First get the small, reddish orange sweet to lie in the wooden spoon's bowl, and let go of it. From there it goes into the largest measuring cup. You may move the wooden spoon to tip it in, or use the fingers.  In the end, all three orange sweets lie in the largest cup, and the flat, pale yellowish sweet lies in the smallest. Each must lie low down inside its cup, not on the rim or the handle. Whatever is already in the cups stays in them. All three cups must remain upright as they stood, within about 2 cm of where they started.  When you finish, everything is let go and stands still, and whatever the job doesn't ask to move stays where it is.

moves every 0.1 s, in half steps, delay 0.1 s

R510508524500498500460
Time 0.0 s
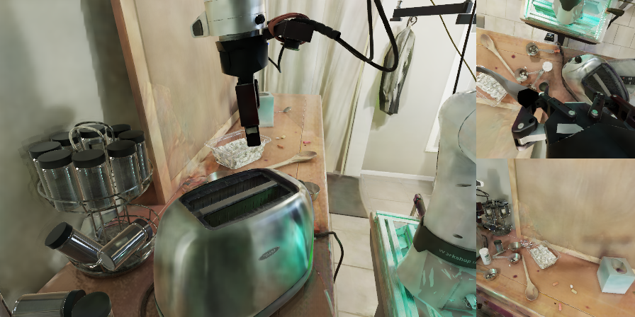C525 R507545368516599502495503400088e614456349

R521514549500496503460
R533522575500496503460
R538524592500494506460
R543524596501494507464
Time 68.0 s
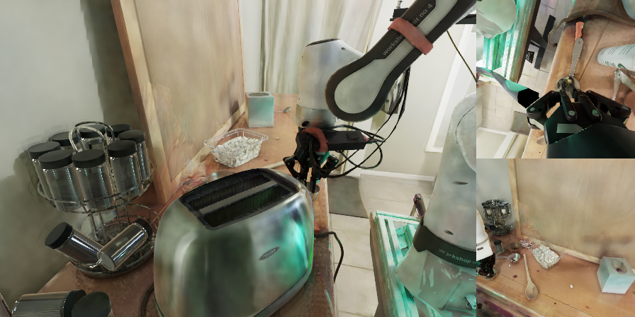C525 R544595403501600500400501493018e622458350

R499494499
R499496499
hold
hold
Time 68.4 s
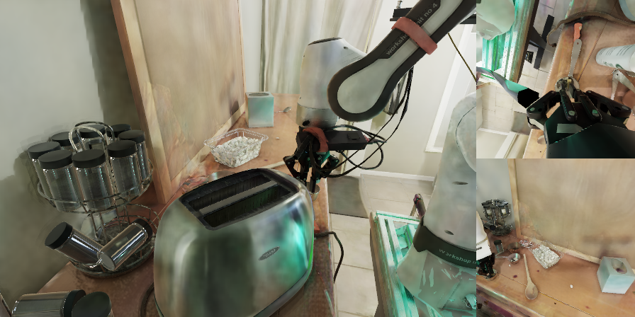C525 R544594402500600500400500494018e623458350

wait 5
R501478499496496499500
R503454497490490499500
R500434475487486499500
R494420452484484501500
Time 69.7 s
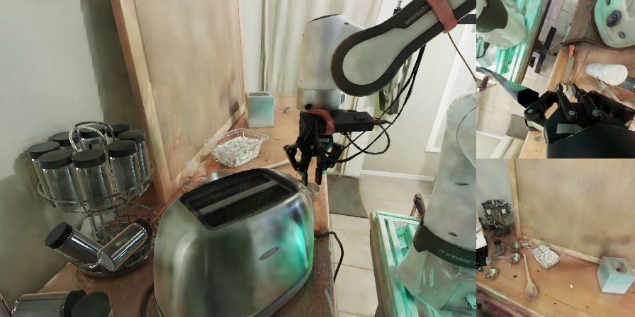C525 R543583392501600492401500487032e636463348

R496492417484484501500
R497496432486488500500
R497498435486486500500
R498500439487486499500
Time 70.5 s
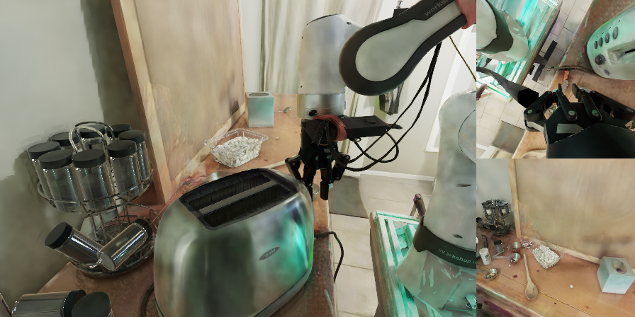C525 R542584377503599484402499478032e640465350

R497504469487490499500
R499508473487488499500
R499510479486488497500
R497514480484488496500
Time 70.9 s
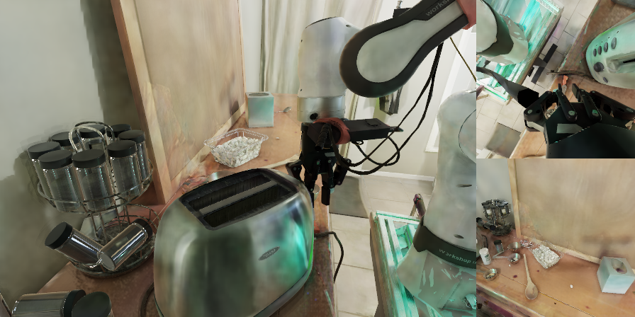C525 R542585373504598481403499474032e640465352

R499514484486490497500
R494512489489492497500
R491506494492494500500
R489502494493496501500
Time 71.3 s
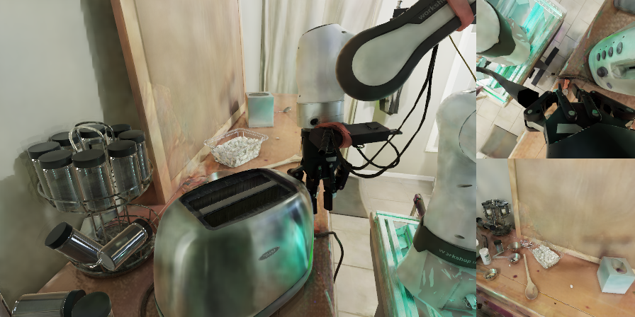C525 R543587371507597478404500471032e638464353

R486500497493496501500
R486498497493496501500
R486498497494496503500
R486498497494498503500
R487498499
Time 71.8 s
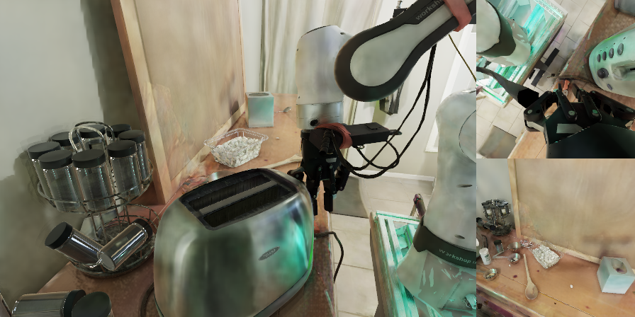C525 R542587371506597476405499470032e637463353

R490500501
R494502503
hold
hold
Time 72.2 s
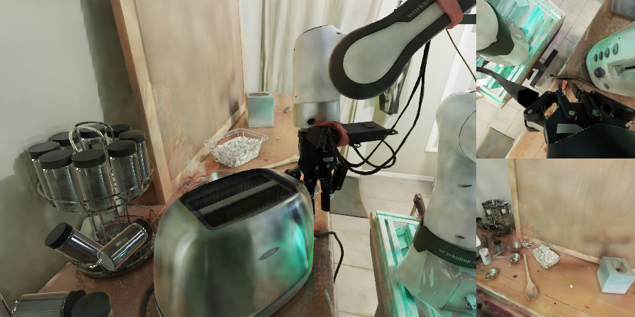C525 R541587371506597475405498470032e635462354

hold
hold
hold
R501516499
R501530499
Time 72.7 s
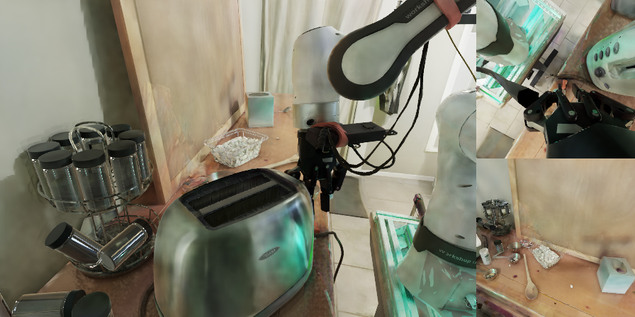C525 R541588371506597475405498470032e634462354

R503532497
R506538497499498499500
R506536497
R504534496
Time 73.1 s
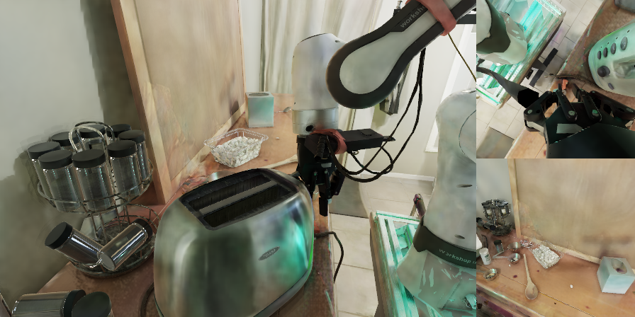C525 R541592372506597476405498470032e631460355

R504528496
R504526496
R504524496
R506524494
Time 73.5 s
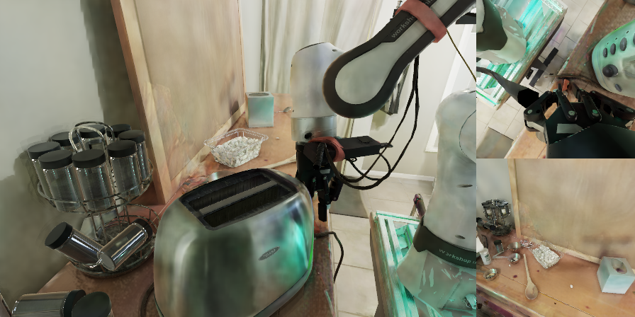C525 R541595372506597476405499469032e627459356

R504522493
R504520493
R504514493
R506510494
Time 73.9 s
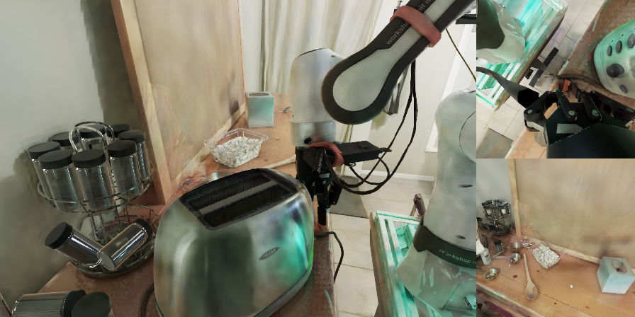C525 R541597372507597476405499469032e624458357

R506506494
R504504496
R503504494499500501468
R503504494499500501468
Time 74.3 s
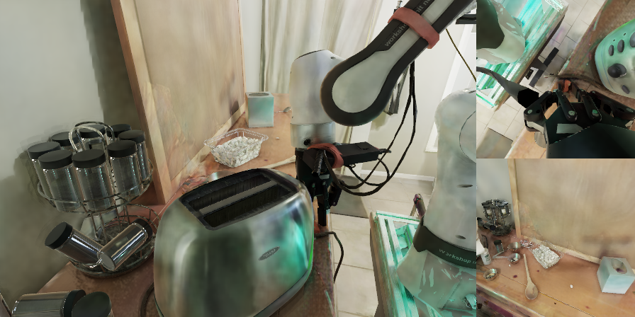C525 R541597372507597475405499469030e624458357

R503504494499500501470
R504504496499498501481
R503502497500500500488
R503502497500500500488
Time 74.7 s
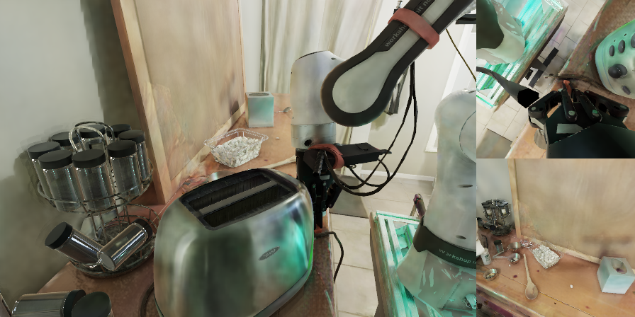C525 R541598371506597475405498469012e624458357

R503502497500500500488
R503502497
R503502497
R503502497
R503502497
R503502497
R503502497
R503502497
R503502497
R503502497
R503502497
R503502497
R503502497
R501498493
R501496490
R501490487
R501484484
R503456486
R501428490
R499382496503502500490
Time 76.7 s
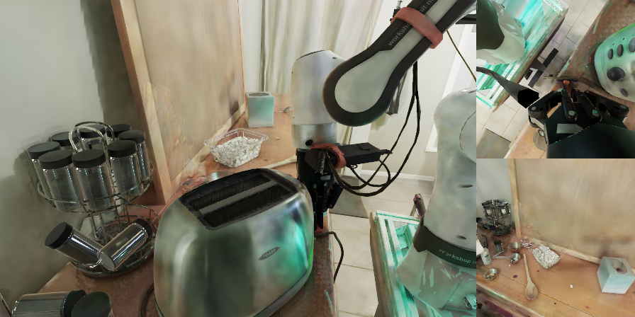C525 R541596370506596474405497467012e628460357

R496346501508504500490
R477338526513504501490
R463346545516506501490
R452390562518506499490
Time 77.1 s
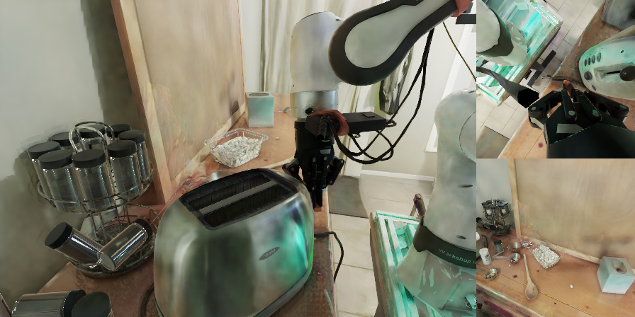C525 R536576370502597475406494467012e638464354

R445432572517506494490
R441464577516506490490
R456484564513504487490
R446494568513504487490
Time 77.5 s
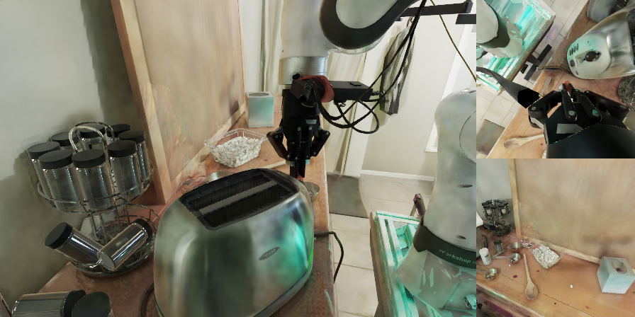C525 R528568377500598479406493468012e636463354

R437498572513502490490
R425496581514502491490
R437496569513500493490
R434496572513498493490
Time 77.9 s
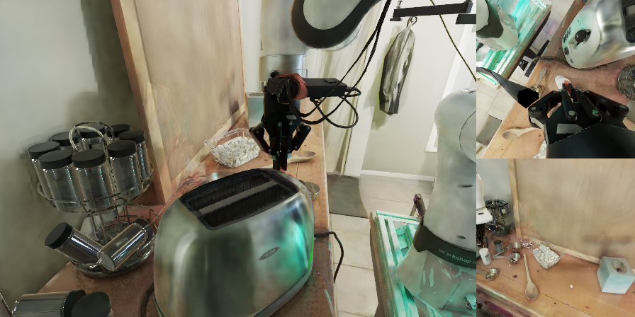C525 R519568384500598483405495470012e624459356

R428496572511498494490
R420496578511498494490
R434496567510498496490
R431498567510498496490
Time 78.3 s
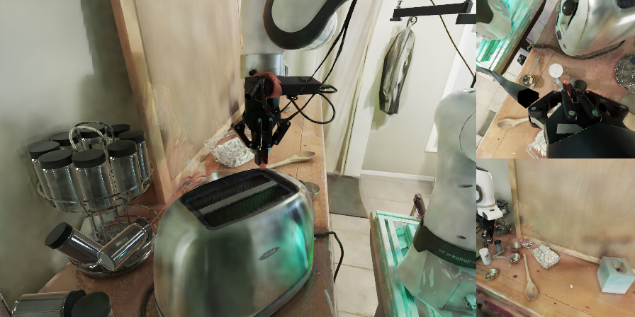C525 R510568392500599486405496470011e613456358

R425498567510498496490
R418496571510498496490
R432496557507498496490
R432510557507498496490
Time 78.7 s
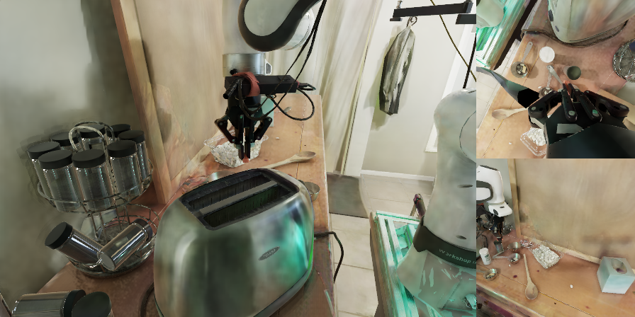C525 R501568400500599490405497469011e602456360

R428522555508498497490
R431526553507498499490
R439548544507498499490
R448564538510500499490
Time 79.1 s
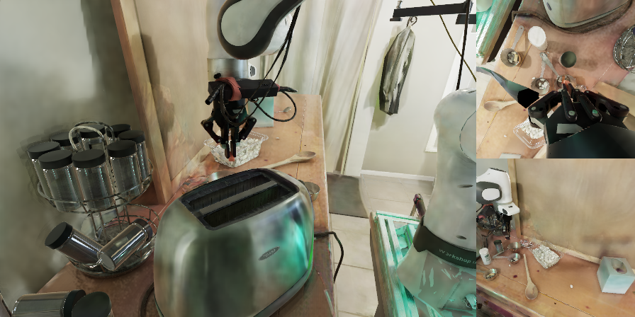C525 R493572407500600494405498469011e591457362

R462556527507500499490
R473558518507500499490
R480552511507500499490
R484542507506500500490
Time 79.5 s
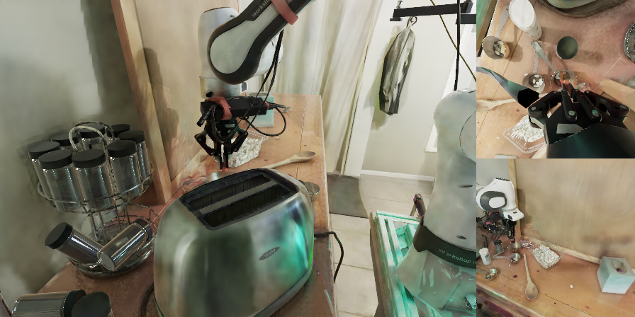C525 R489582410500600498405499469011e583458363

R490540501
R494534500
R494530500
R494524497
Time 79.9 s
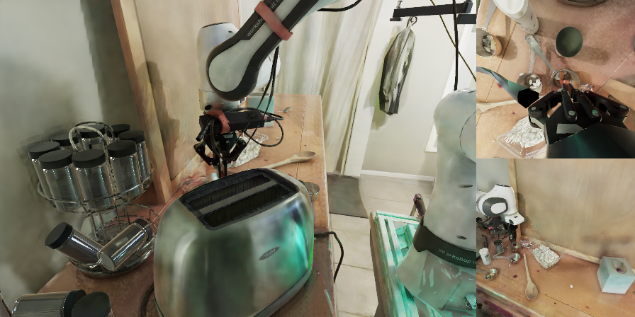C525 R489588411500600499405500468011e579459364

R494520497
R494518497
R494518497
R493516496
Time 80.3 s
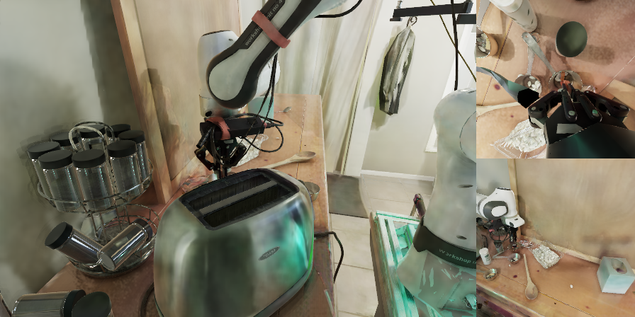C525 R489591411500600500405500469011e577460364

R493514496
R493514496
R493510496
R493506496
